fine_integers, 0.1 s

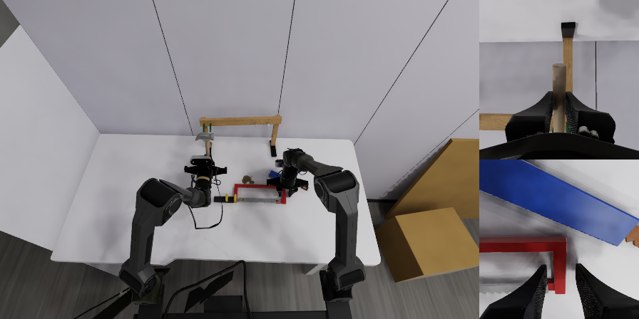R 339 -183 16, -18 2 -98, -5 -100 -1, 33. L 459 130 117, 96 -4 -29, 4 100 1, 15. Camera -120 3 1015, 53 0 -85, -1 -100 -1
33922,-18334,1610,-31164,810,2874,3321,45874,12981,11714,507,18609,-185,1464

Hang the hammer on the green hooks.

33914,-18337,1598,-31164,805,2873,3450,48942,12524,13816,-182,16979,161,0
